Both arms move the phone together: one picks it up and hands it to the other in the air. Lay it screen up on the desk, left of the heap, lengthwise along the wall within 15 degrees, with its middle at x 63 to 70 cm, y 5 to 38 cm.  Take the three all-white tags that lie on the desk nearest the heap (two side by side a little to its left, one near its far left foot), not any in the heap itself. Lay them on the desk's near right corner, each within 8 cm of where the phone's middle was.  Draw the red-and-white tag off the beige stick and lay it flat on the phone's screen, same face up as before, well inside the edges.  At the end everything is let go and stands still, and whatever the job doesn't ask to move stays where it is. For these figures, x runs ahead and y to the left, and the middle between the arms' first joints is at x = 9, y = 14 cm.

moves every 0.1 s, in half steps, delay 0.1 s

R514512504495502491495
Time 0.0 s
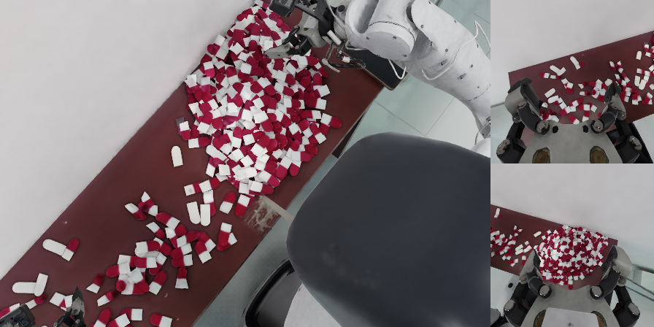C574 R516722383427559533539496592121e625721338 L407750257457557570584497555120e502742179

R526522509490502482495
R540532516483504465500
R548538519477508451500e510386570
R551534522474508446500e500358579
R558536527475508440500
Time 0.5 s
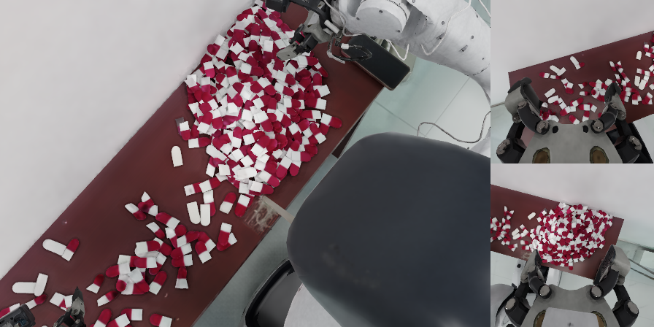C574 R524731384448582523541500591117e625708347 L407750257457557570584497555120e502742179

R556534528474510443488
R547530523473510444488
R582550537473512441492e460360540
R621570551472518437500e464368529
R662592571478524447500e504400507
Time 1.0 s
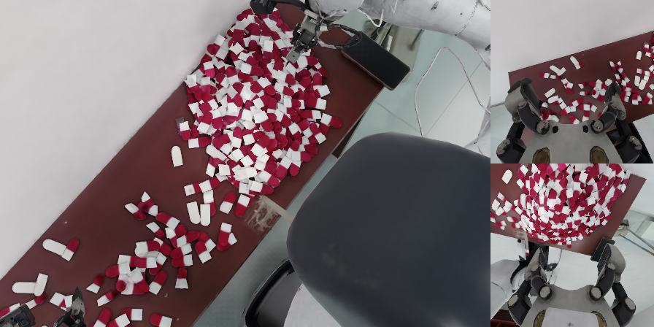C574 R531739385480598507541502591105e618690358 L407750257457557570584497555120e502742179

R689606585485528458500e538432489
R703616589491532471500e560462475
R692618575494532484500e566488469
R646602546496524493500
R598584531499516498500
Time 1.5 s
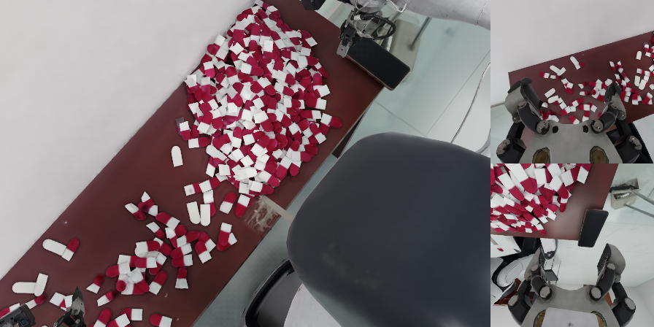C574 R565762399500600501556499583105e625681355 L407750257457557570584497555120e502742179

R589594524499514498500
R581602517499514498500
R562594507497510497500
R544584502497506497500
R526560499
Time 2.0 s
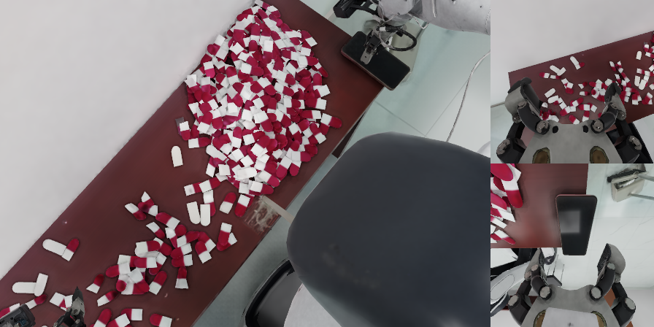C574 R582785405500600501565499576105e626683354 L407750257457557570584497555120e502742179

R521542497497502497500
R509520498
R503508497
hold
hold
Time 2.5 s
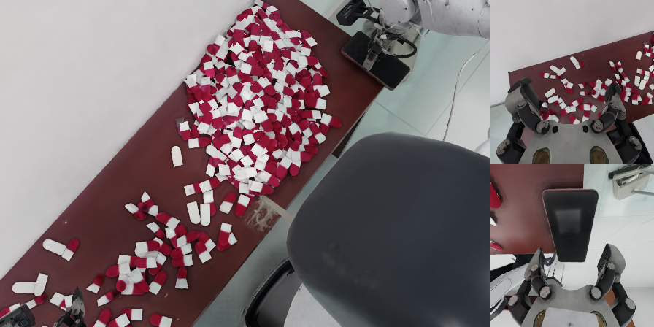C574 R585792405501600500566500575105e624685356 L407750257457557570584497555120e502742179

R505516493
R508530488
R511536485499502498500
R509534489
R508526493
R508520493
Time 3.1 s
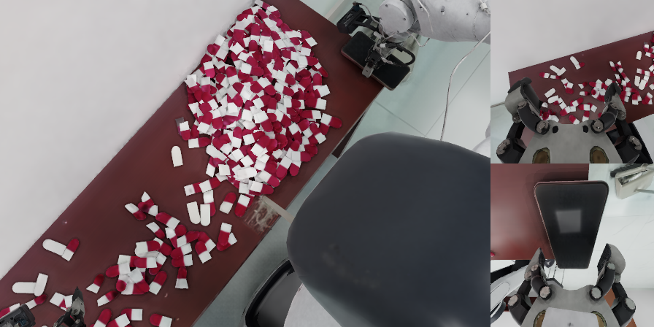C574 R586799403500600500566500575105e622686356 L407750257457557570584497555120e502742179

R505512496500500500464
R503506497500500500464
R502502499500500500476
R503500500502500499486
R503500500502500499486
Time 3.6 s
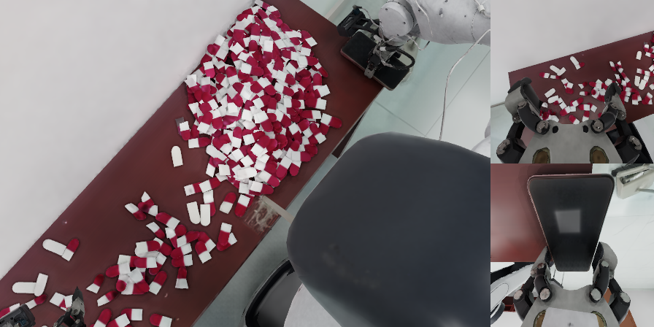C574 R587801402500600500566500575083e622686356 L407750257457557570584497555120e502742179

R503500500499500498486
hold
hold
hold
hold
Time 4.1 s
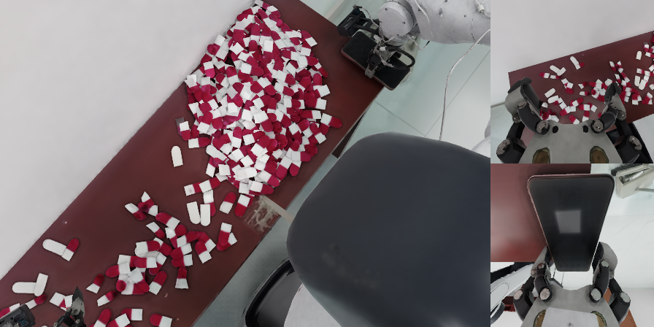C574 R587800403501600500566500575083e622686356 L407750257457557570584497555120e502742179

R500486500 L508498506496500498489
R499470498 L516496513492498494489
R482438497500500503490 L527490525485498489493
R466416495500498506490 L532488531477498486500
R448396489497496508490 L536482538470498481484e421482513
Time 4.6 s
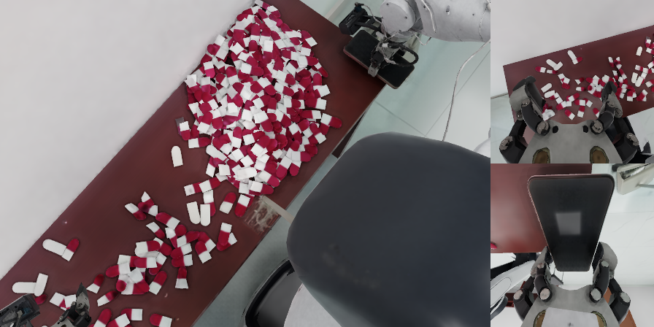C574 R587793400502600498566500575083e625685355 L412751259460567562582496557110e497740180

R439386481495494510490 L537482540468496478484e365442466
R420400466494494511490 L536484538465498478490
R409420449494494511490 L533492529459498477500
R401448432491492511490 L529492525456498480500e326312500
R398464424491490511490 L525490526456496480500e365320548
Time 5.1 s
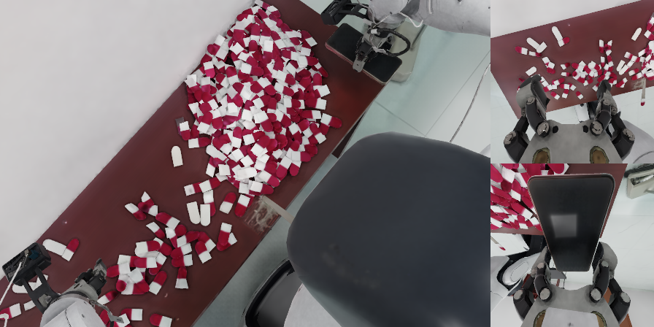C574 R570771390497599491563509577083e629682352 L423749269478590537578493562095e463718175

R397476420489488509490 L534488539468494478483e408364574
R395482419489490509490 L542484551479492479483e442402582
R398484419489490509490 L538486557504492478490
R400484418488488510490 L541492557525490473500
R401486416488488510490e450520522 L541500547531486468500
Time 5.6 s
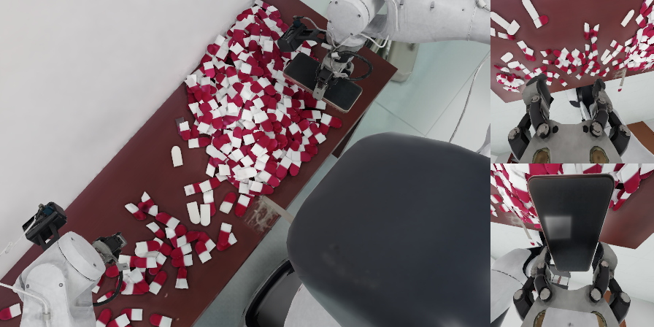C574 R545765369490597480555522580083e621682357 L435748281499597525573483567078e445695187

R401486416488490510490e445524521 L542504543532488467500e516528478
R402490411487490509490 L537504540532488467483e516530476
R401488413488490508490 L530506535529486470483
R400484415487490509490 L531506536531486468490
R401486416488490510490 L536506538532488467500
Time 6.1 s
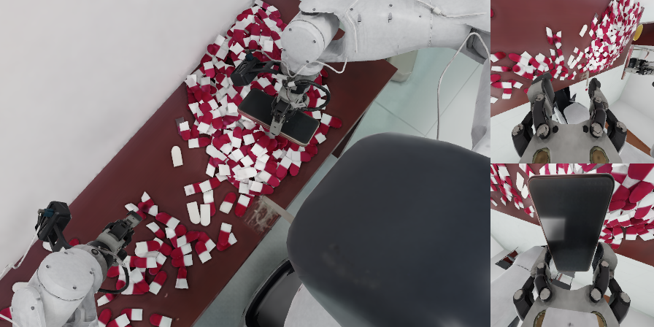C574 R520762348485593468547535581083e605686362 L445747293521582554555444563063e450704182

R400486418491490508490 L536508538529488467500
R400486415490490506490 L536508538528488468500
R400484415491492508490e413536494 L534506537526490472483
R403486418491494508490e414540487 L533506535523490475483
R415488423490494506490 L530506532517492480490
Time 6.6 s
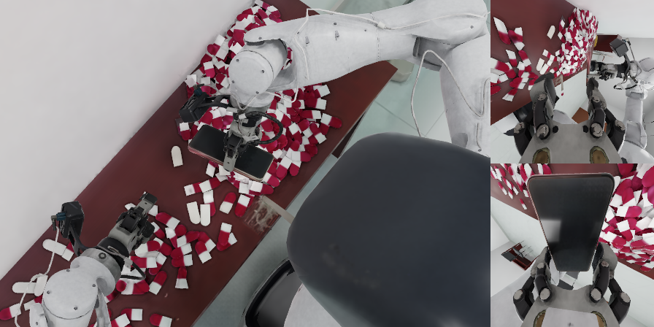C574 R495759327482589459538545581083e584691363 L455747304534556575530418548052e458717181

R427488436493496504490 L528506529514494483500
R448490458 L520504523511496488500e526530512
R464492470 L513504515505496493500e519524510
R483494486 L507502508
R492494494
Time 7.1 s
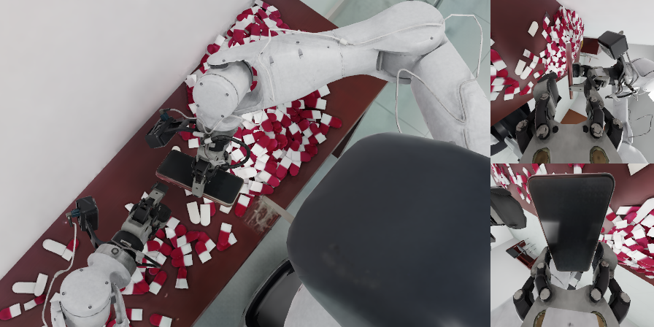C574 R482758315481587455535549580083e570695360 L460748310536545582519411541046e464724183

R496496498
R496496498
R496496498
R497496500
R497496500
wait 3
L507510518502500499494
L515522532502502499494
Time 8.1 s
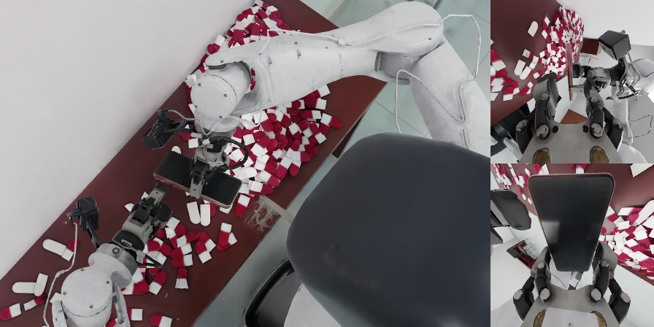C574 R481757314481587455535549580083e569695360 L460748311536544582519410540045e465725184

L520530541499502498484
L519528544500500500487
L517522535502500499493
L511516525
L502508511500500500471
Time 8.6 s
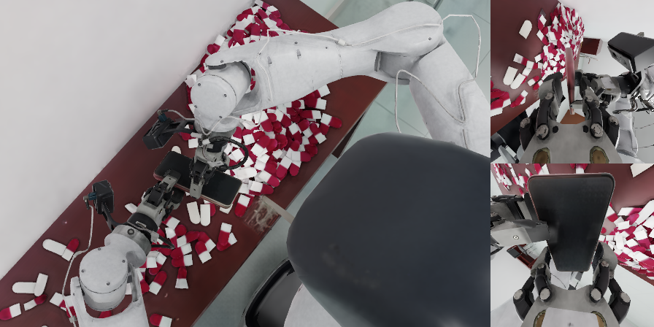C574 R481757314481587455535549580083e569695360 L465754320537544582518410540029e466728191

L498502504500500500471
L498500501498500501484
L498500501498500501487
L498500501500500500487
L498500501500500500487
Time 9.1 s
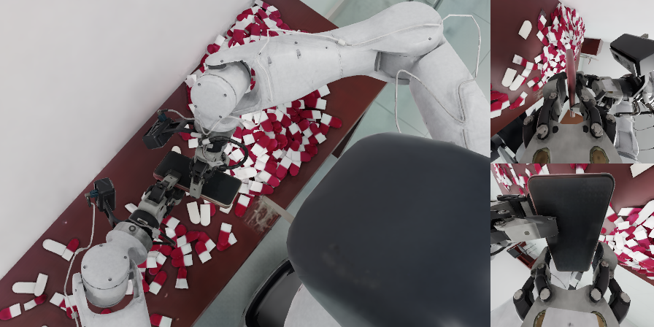C574 R481757314481587455535549580083e569695360 L465755321537544582518410540014e467728192

hold
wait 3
R502500499498500501522
R502500499498500501522
R501502502500500500516
R503506503
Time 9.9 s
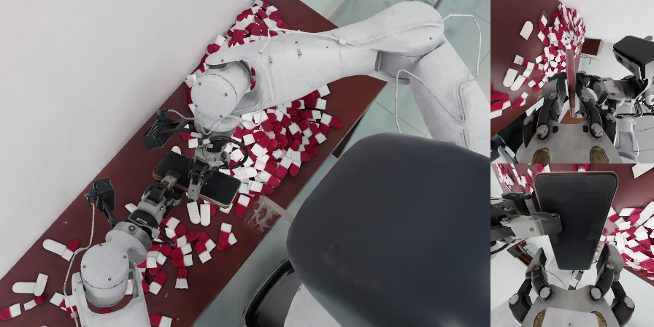C574 R481756314480587454535550579102e569695360 L465756321536544582518410541014e466728192

R501504502
R501504502
hold
R505488509
R509474516
R513448534 L488506495501496502490
R517428544 L477512491501490502490
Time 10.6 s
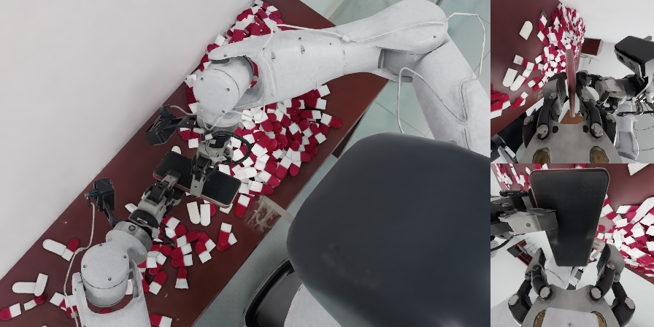C574 R483754316481587454535549579103e571693360 L465755321536544582518410540014e467728192

R514428544 L453530480500474500490
R513436536 L438542471500462500490
R511454525 L428552462500450497490
R504466517 L425552462500440497490
R501482507 L430552462502436499490
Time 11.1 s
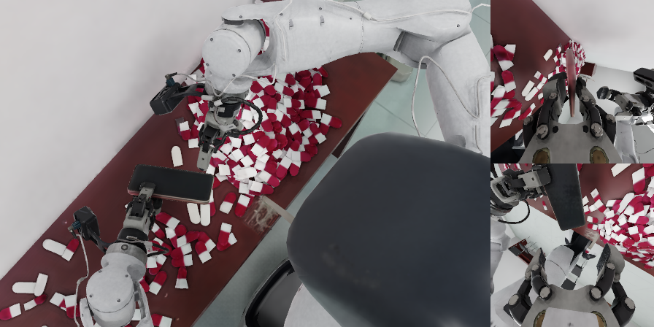C574 R487741325481587455535549579103e576687363 L448763315506543590505410542014e475732185

R500490503 L437548464502436499490
R498496501e500478503 L437548464502436499490e596542510
R499496498e498476501 L437548467503438497490e594540530
R498496504 L442552473503442497490
R498496501 L445556476500448497490
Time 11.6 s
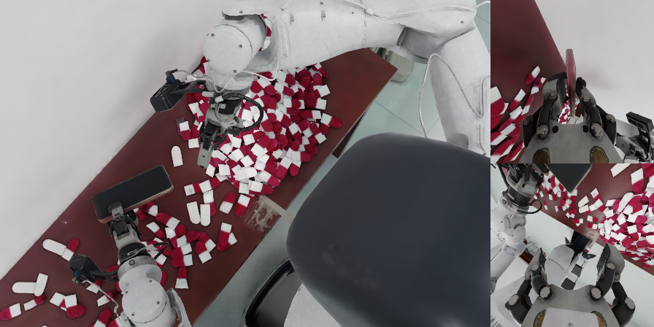C574 R487739326480587454535550579103e577684363 L429774306454540579482408536014e495742186

L457556484500456497490
L462556490502460499490
L470556499502468499490
Re498480501 L474554507500474500490
Re498480501 L481544506498482501490
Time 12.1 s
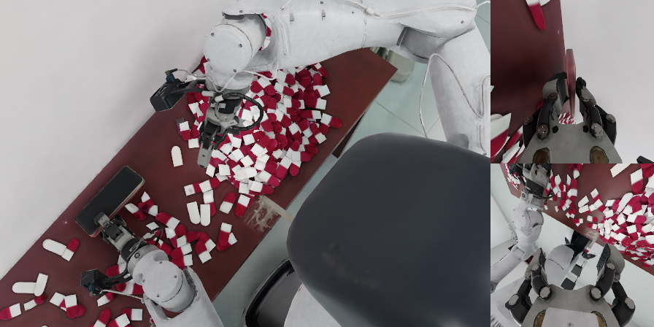C574 R487739326480587454535550579103e577683363 L418787302429539558470408525014e505745199

L490532506499490498490
L493520504497494497514
L494512502495498494506
L494512502491500489510
L494512502488500486500
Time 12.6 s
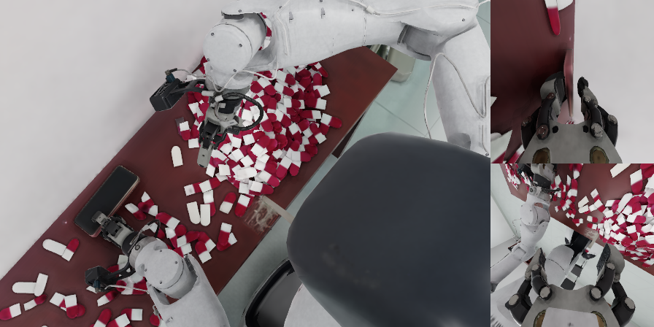C574 R487739326480587455535549580103e577681363 L416794303426544551465410526022e504744206

L494506505487500482511
Re500484500 L493504504485500479508
Re500482500 L488500505483500478511
L487498506483500475508e483488544
L485496507483498475511e479484550
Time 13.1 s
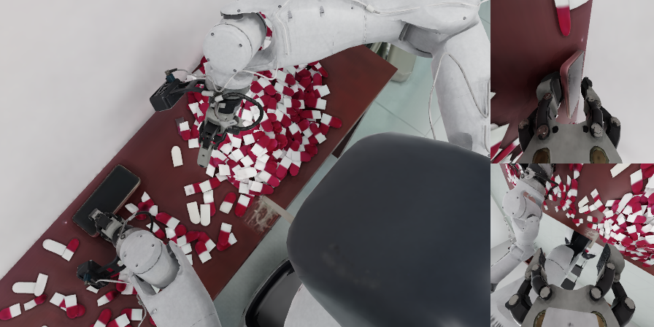C574 R487739326480587455535549580103e577679363 L415796304437564544448423538037e500743212

L488498508483498475507
L490498506485500479506
L490500504486500481500
L494502500491500489500
L496500501
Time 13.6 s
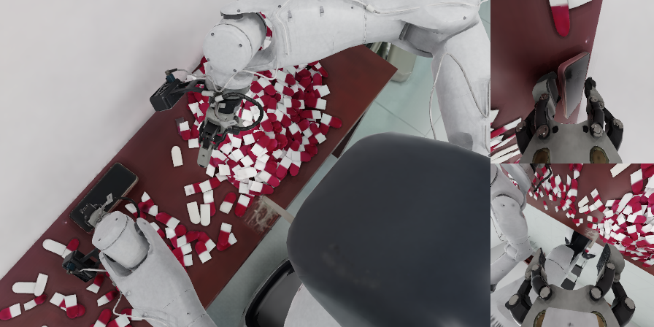C574 R487739326480587455535550579103e577679363 L413796306451581534434441547048e494738223

L500506497
L502506496
L502506496
L502506496
L502506496
L500504497
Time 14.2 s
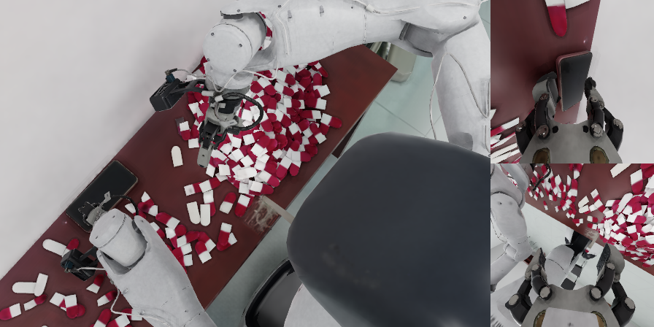C574 R487739326480587455535550579103e577679363 L413796306452581534434441547048e494738224

hold
hold
hold
hold
R490520506503496500489 L511500491
R478540511508492501489 L520498483
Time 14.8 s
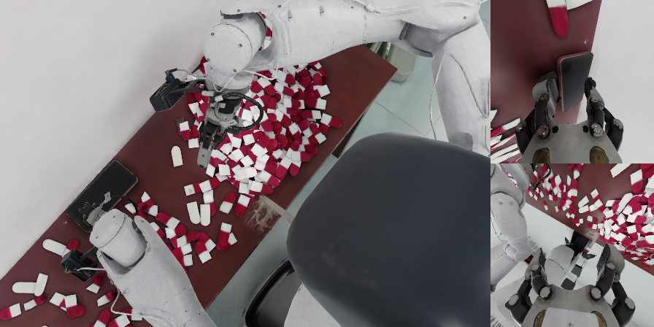C574 R486739326480587455534549580102e575679363 L413796305452581533434442547048e494738223

R461580523518482500482 L523480480
R447608530527472503487 L520460480
R439624534534466502471 L512428465
R438626535538462501477 L510408447
R440628531539462503487 L502402432e397486378
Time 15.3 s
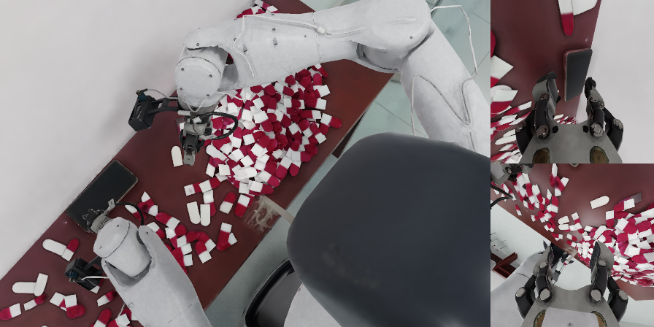C574 R473762334485595472511530595068e559684357 L418788299453581533432442546048e495740215

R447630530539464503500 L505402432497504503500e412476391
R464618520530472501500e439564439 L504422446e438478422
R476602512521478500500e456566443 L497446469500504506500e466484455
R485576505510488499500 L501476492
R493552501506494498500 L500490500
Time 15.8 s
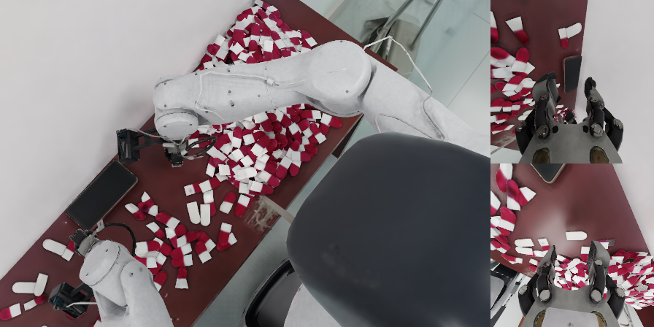C574 R462790341486599496484502599061e541695343 L418772287452581532434442547048e479737197

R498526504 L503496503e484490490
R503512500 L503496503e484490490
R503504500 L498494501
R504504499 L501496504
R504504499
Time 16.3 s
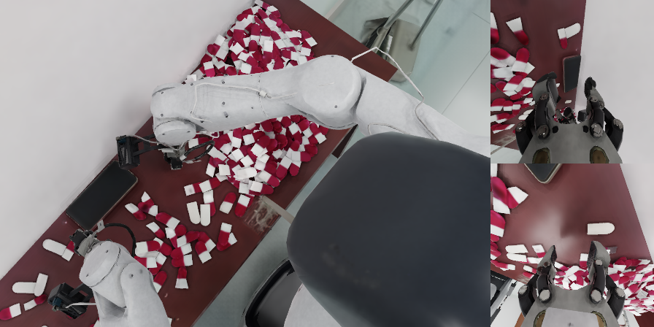C574 R461795341487599497482500598061e539699339 L418771287452581533434442548048e477736195

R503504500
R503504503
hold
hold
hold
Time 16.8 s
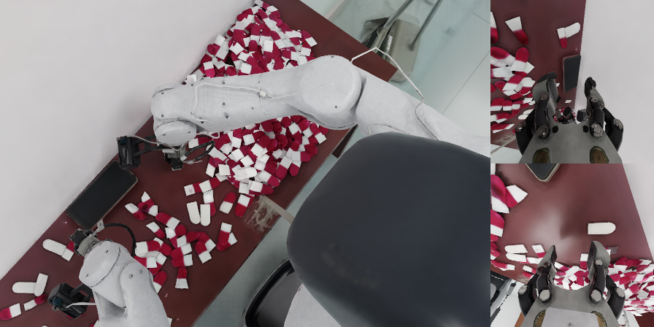C574 R461795341487599497482500598061e539699339 L418771287452581533434442547048e477736195

R492496509507486505476
R484490522515472511476
R476484531523456517462
R473482536527444522474
R475494538522456516472
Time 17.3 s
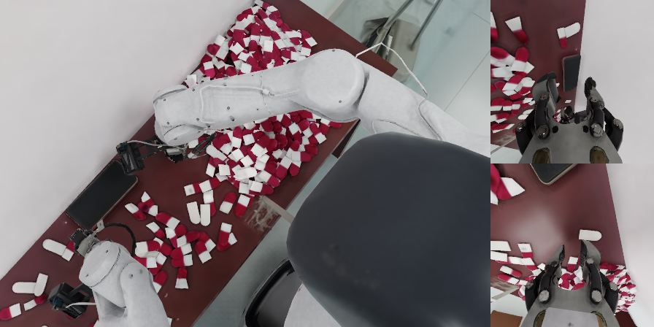C574 R458794346477597505458485590022e540697341 L418771287452581533434442547048e477736195

R474506543516470510484
R478514532507486505495
R489522518
R494514508
R498506501
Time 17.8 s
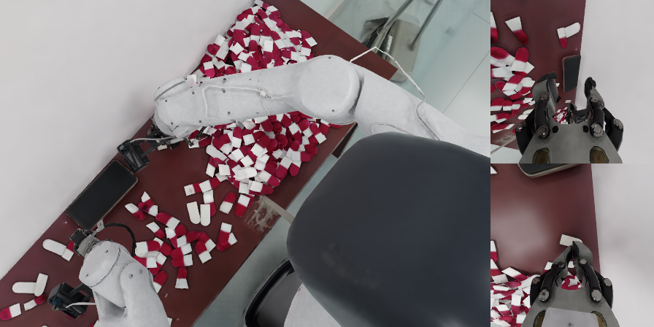C574 R453797354469595508444475579000e539698339 L418771287452581533434442547048e477736195

hold
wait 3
R499504498
R500508500
R502508499
R500506500
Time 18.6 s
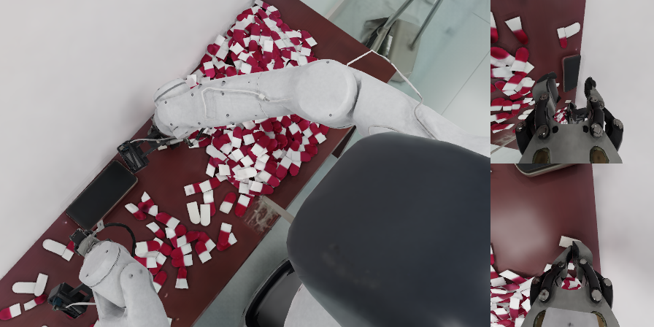C574 R453798354469595508444475579000e538699338 L418771287452581533434442547048e477736195

R500506500
R500506500
R502506499
R499504498
R500504500
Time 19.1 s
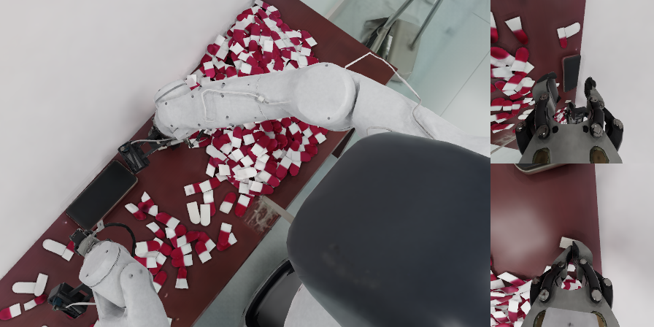C574 R453799354469595508444475579000e538700337 L418771287452581533434442547048e477736195

R500504500
R500504500
R500504500
R502504499
R502506499
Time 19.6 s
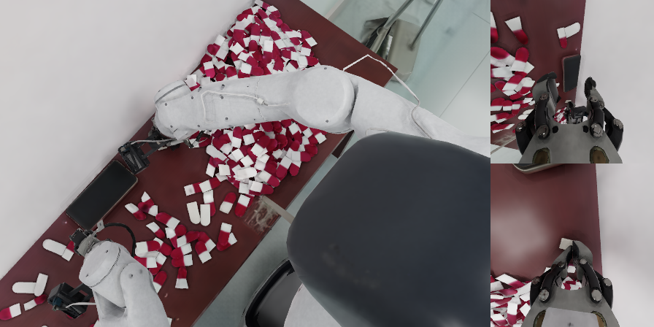C574 R453800354469595508444475579000e537700337 L418771287452581533434442547048e477736195

R502506499
R500500500
hold
hold
hold
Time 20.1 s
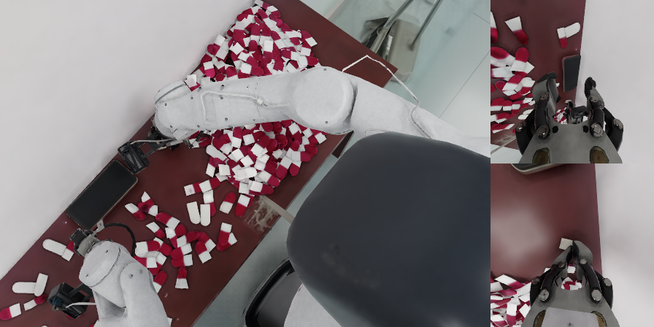C574 R453800354469595508444474579000e537701336 L418771287452581533434442547048e477736195

R500504500
R500506500
R506506492
R513506484
R516506478
R516506476
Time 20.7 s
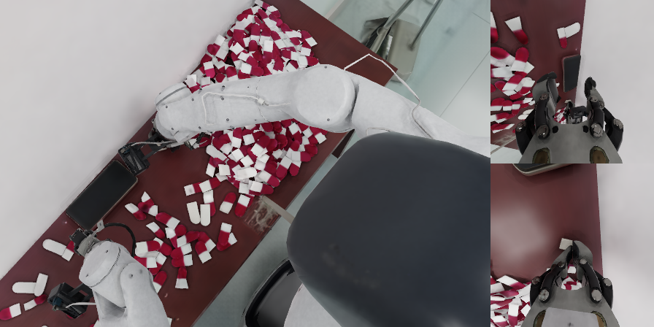C574 R453800353468594509444474579000e538700337 L418771287452581533434442547048e477736195

R517506474
R519506473
R520506475
R520506475
R519506476
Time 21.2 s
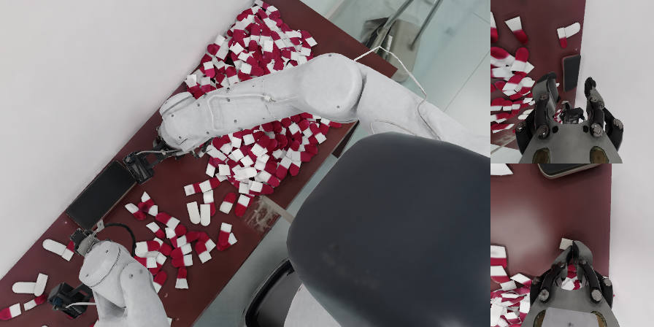C574 R456800348468594509444473579000e540698341 L418771287452581533434442547048e477736195

R517506474
R519506476
R520506475
R519498479
R514492483
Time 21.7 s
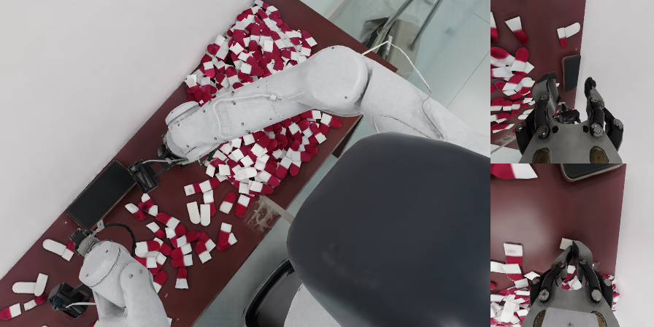C574 R459800343468594509444474579000e542697343 L418771287452581533434442547048e477736195

R509480492493514492515
R501470502488530489515
R490472504481544487534e490514485
R491480502476552484525e482526473
R495492497477544486537
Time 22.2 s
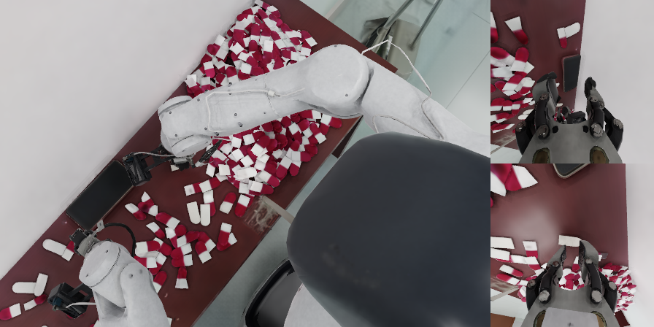C574 R461796341481598504463489592029e542697343 L418771287452581533434442547048e477736195

R496494498484532490525
R496496498492516497514
R497498500497506500500
hold
hold
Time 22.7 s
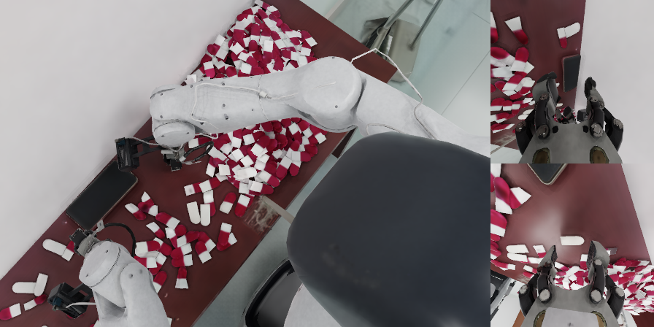C574 R461794340487599498480500598059e539700339 L418771287452581533434442547048e477736195

hold
R498504501
R500510500
R500514497
R500514497
R500512500
